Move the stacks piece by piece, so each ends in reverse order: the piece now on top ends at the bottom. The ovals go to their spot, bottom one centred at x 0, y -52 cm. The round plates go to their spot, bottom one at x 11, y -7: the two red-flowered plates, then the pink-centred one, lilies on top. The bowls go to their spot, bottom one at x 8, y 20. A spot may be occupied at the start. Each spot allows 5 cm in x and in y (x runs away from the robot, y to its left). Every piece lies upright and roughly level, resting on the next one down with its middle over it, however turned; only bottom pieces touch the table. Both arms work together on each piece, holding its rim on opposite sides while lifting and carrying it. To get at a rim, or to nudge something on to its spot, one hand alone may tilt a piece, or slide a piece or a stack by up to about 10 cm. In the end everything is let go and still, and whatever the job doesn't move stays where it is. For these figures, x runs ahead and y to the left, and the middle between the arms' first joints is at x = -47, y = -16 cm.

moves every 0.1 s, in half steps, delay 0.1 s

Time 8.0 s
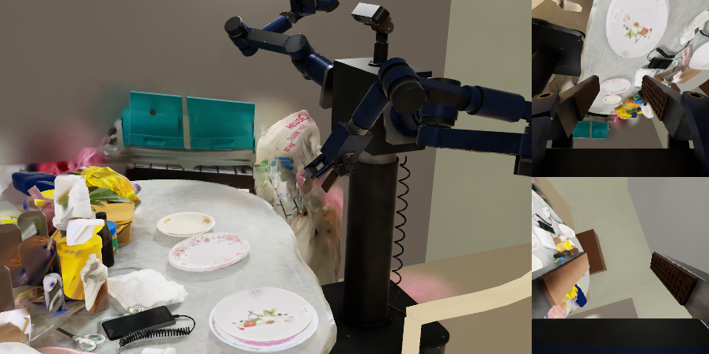C520 R510542796438490422486404524075 L526631575458586529424484437055

R523492505501496506500 L498506498506494497500
R525494504499496508500 L498506498505494495500
R525496506499496508500 L496508499505494495500
R525496506501496508500 L496508499505494495500
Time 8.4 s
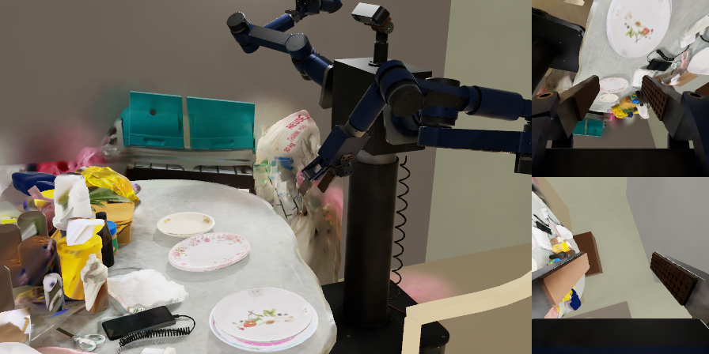C520 R516541797441486421491403524075 L524632575457585531428488432055

R525496506501496508500 L498508498505494495500
R525496506499496508500 L496506499506494497500
R525496506499496508500 L496506499508494497500
R527496506501496508500 L498508498507494495500
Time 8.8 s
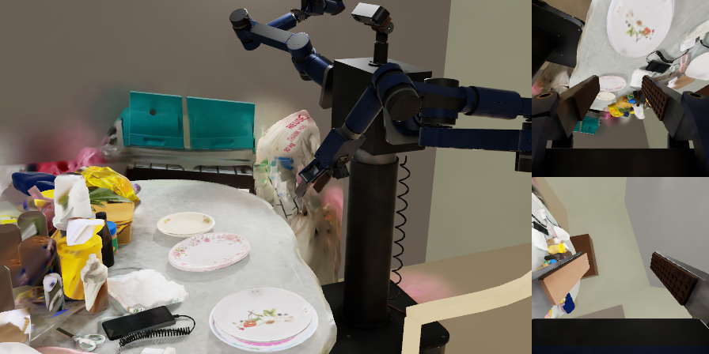C520 R522540799444482419498403523075 L522632574457584533431493428055

R525496506501496508500 L498508498505494495500
R523498507499496508495 L496508499503494495492
R525500506499494508495 L495508497505494495492
R525500506501494508500 L495508497505494495494
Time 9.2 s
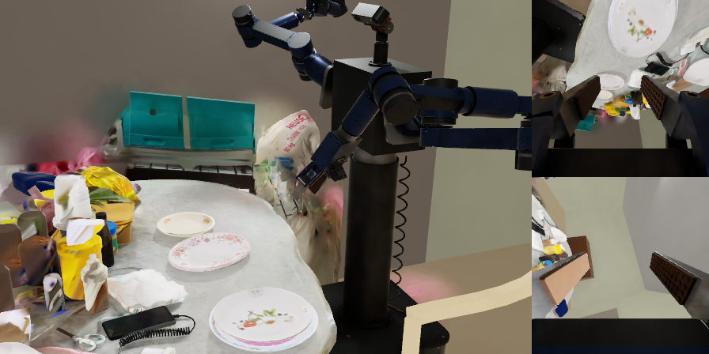C520 R527539800448478418504403523073 L520633573457584534435498424050

R526500508501496508500 L497508496505494495500
R526500508499496508500 L498508498506494497500
R526500508499496508500 L495508497506492497500
R525502506499496508500 L495510497505492495500
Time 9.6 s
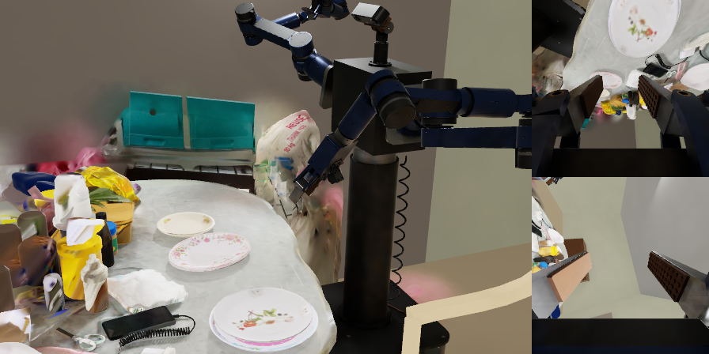C520 R533539802452475416510403524071 L518633572456583535440502420047

R525502506501496506500 L498508498505494495500
R523502507501496506500 L498508498505496495500
R524504509499496508500 L497510496505494495500
R526506508499496508500 L495510497505494495500
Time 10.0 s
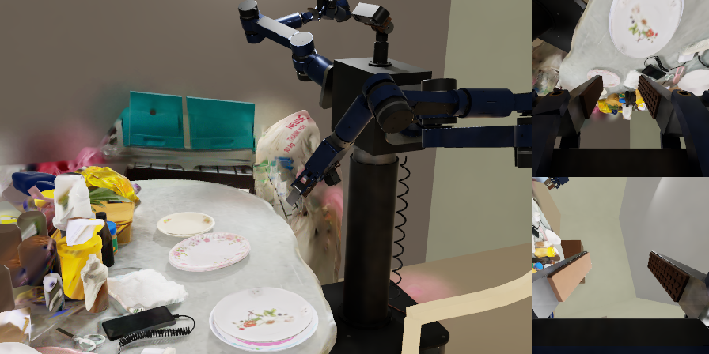C520 R539540803455472415515404524071 L516634571456583536445507417047

R526506508501496508500 L495510497505494495500
R526508508501496508500 L496510499506494497500
R525508506501494508500 L497508496506494497500
R525506506499494508500 L497510496505494495500
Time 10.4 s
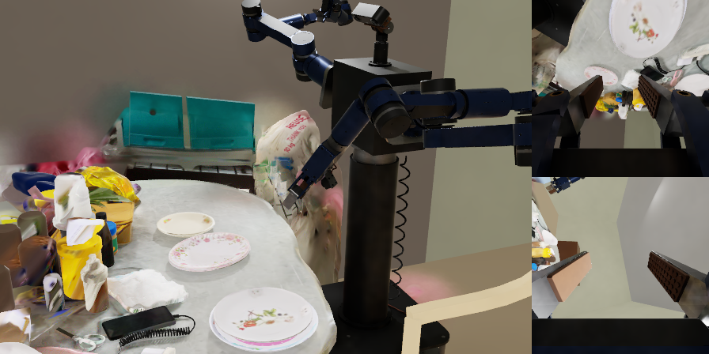C520 R545541805460469414521405524071 L514635569456582537450511414047

R524504509499496508500 L498510498503494495500
R522508509501498508495 L497510496503494495492
R521512507501496508495 L495510497505494495492
R523512507501496508500 L495510497505494495494
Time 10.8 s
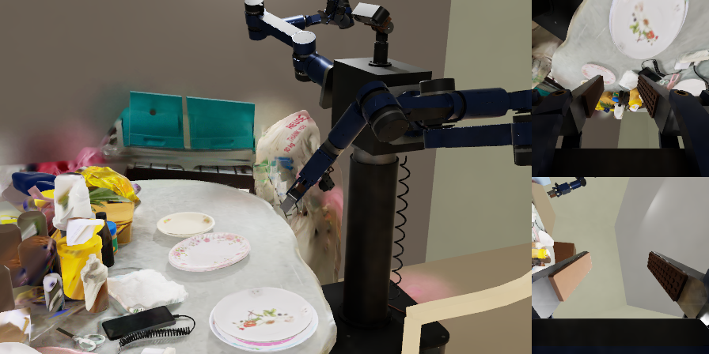C520 R550543806464467413527407525068 L512636568455581537455515412042

R524510509501496508500 L497510496505494495500
R524510509500496510500 L497510496506492497500
R523512507499496508500 L497512494506492497500
R523512507501496508500 L497512496505494495500
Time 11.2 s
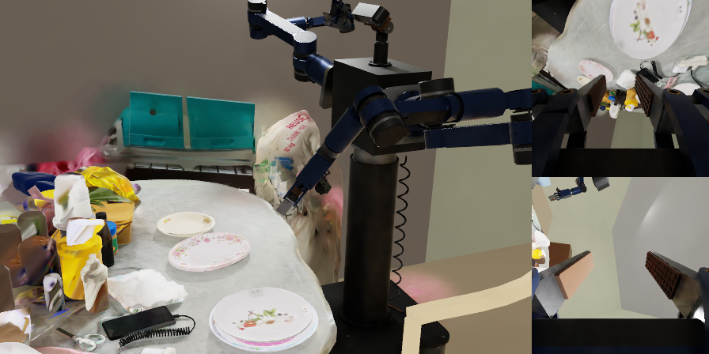C520 R555545808469464412533409525066 L510637567454581538461520410039

R522510509501496508500 L497510496505494495500
R522512509501496508500 L497510496505494495500
R521516507501496508500 L497512494505494495500
R519516507499496508500 L495512497505494495500
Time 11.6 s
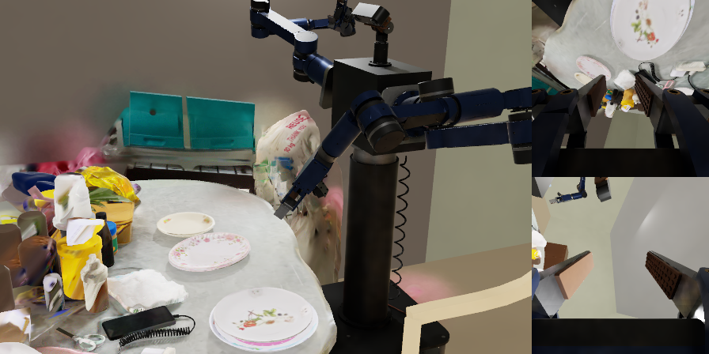C520 R560548809473463411538411526066 L508639565454580538466524409039

R519516507499496508500 L497512496503494495500
R521516507501496508500 L497512496504494497500
R521516507501496510500 L497512494506492497500
R522516509500496510500 L497512494505492495500
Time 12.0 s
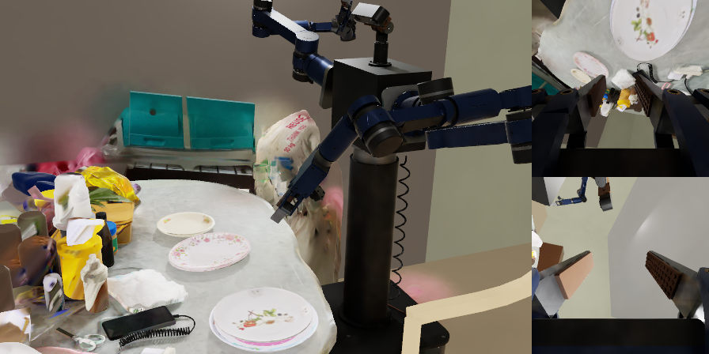C520 R565552810478461411544414527066 L506640564453580538472528408039

R519514507499496508500 L497512496505494495500
R517516508501496508495 L497512496505494495492
R517518508501496508495 L497514494505494495492
R517520508501496508500 L497514494505494495494
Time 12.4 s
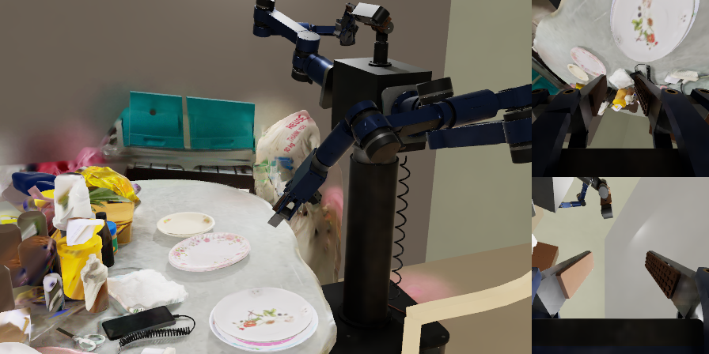C520 R569555812483459410549418528064 L504642562453579539479532408034

R517520508499496508500 L499514494505494495500
R517518508499496508500 L497514494504494497500
R517520508501496510500 L497514496503492495500
R517520508501496510500 L499512496505492495500
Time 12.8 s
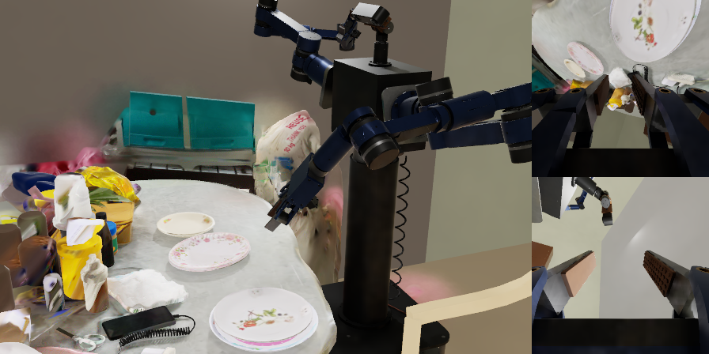C520 R573560813488458410554421529062 L502644560452579539485536408031

R515516506499496506500 L499512496506496497500
R513518506499496506500 L499514494505494495500
R513522506501496508500 L497514494505492495500
R515522506501496510500 L497514494503494495500
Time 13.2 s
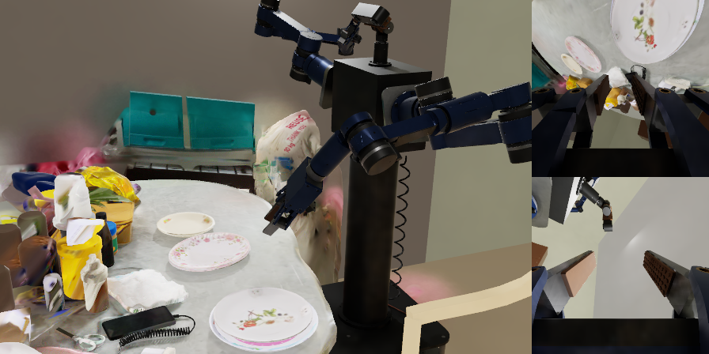C520 R577565814494457410559425531062 L500646558451578539492540409031

R515522508500496510500 L499516494503494495500
R513522508500496510500 L497514494506492497500
R513522506499496508500 L499514494505492495500
R513522506499496508500 L499516494505494495500
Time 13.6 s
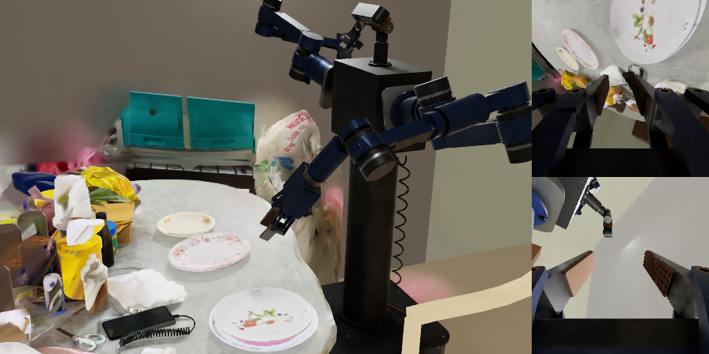C520 R579569816498456410563430533062 L498648556450578538498543410031

R511518506501496508500 L499512496504496497500
R509518507501496508495 L501514494503494495492
R509522507501496508495 L499516492505492495492
R511524506499496508500 L499516494505492495494
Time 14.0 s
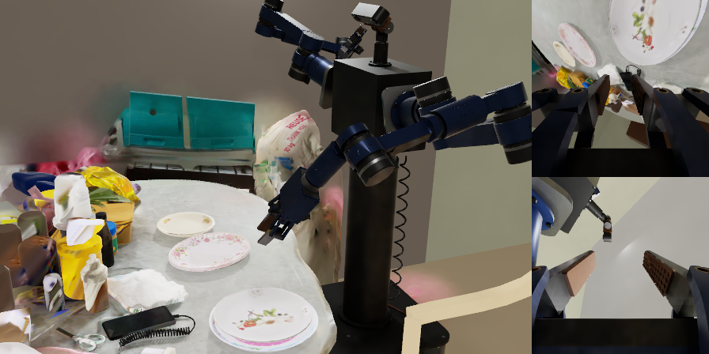C520 R582573817503456410567434534059 L497650554450578538504546411026

R511524506500496510500 L499516494505492495500
R509526507500496510500 L499516492506494497500
R509526507501496508500 L499518492506494497500
R511524506501496508500 L499518492505492495500
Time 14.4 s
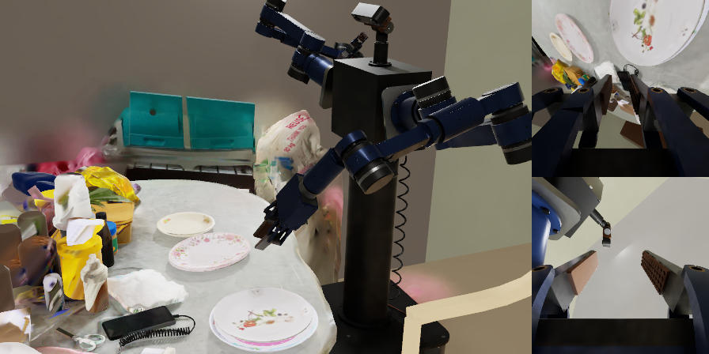C520 R584579818509456411571440536057 L495653552449577538511549414023

R507516503501496506500 L501512496503494495500
R505518503499496508500 L502514498503496495500
R507524503499496508500 L501516494503494495500
R507526505501496510500 L501518492503492495500
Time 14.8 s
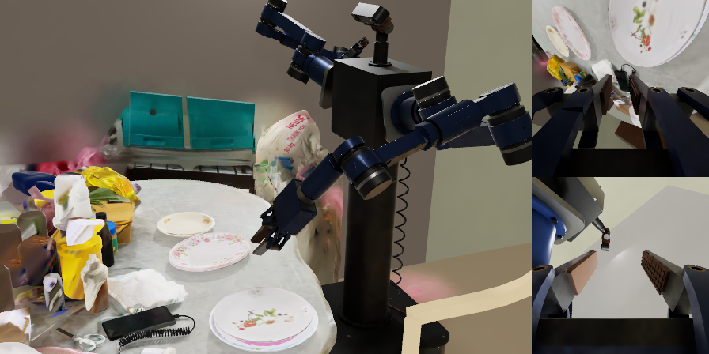C520 R586584818514456411574444539057 L494655550449577537517551416023

R507526505501496510500 L501518492506492497500
R507526503499496508500 L501518494506492497500
R507526503500496510500 L501518492505492495500
R507526505500496510500 L501518492505492495500
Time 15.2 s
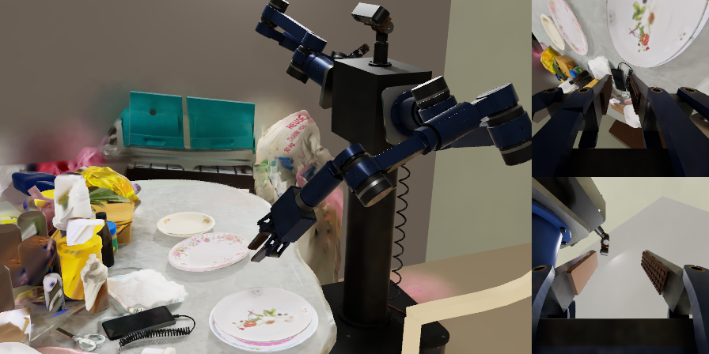C520 R587589819519457412577450541057 L493658548447577536524554419023

R505518505501496506500 L501514496503496495500
R505518503501496506500 L503516495503496495477
R504524501501496508500 L501518494504494497477
R504528501501496510500 L503520491504492497488
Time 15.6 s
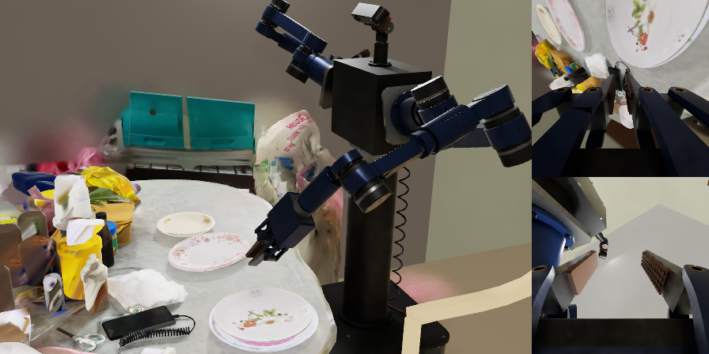C520 R589594819524458412579455542057 L492660546447577535529556422006

R504528501500496510500 L503520491505492495500
R502526502500498510500 L503520491505492495500
R502526502501498510500 L503520491503492495500
R504528501501496508500 L503520493503492495500
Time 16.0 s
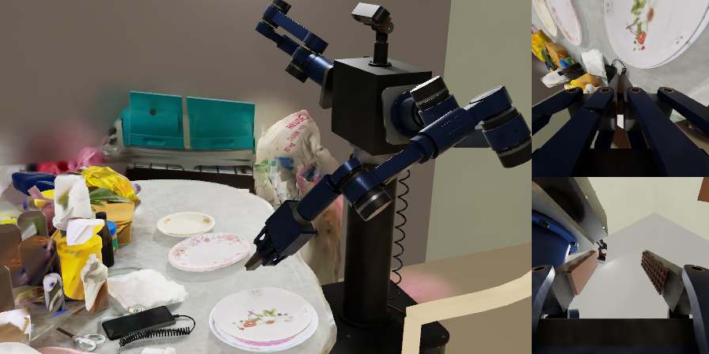C520 R589600819528460413581461544057 L491664543446577534536557426000

R503522504501496506500 L503516495504496497500
R500520502501496508493 L505520495504496497500
R500524500500496510493 L507526493503492495500
R498528500500496510495 L507526491505492495500
